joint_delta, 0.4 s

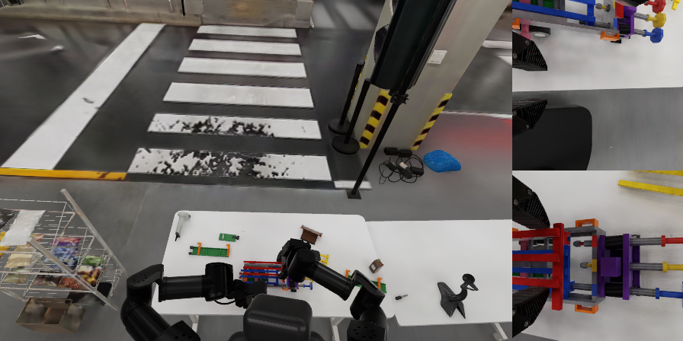R joints -46 -31 64 -103 -161 -61 -74, 440 -90 137, 2 25 -97, -100 5 0, 69. L joints -66 49 -98 -126 44 48 -14, 280 17 124, -2 -51 -86, -100 4 0, 34. Camera -95 78 1398, 69 -4 -72, -2 -100 3

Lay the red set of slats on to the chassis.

R512512501522500514518459 L500500500500500500500499
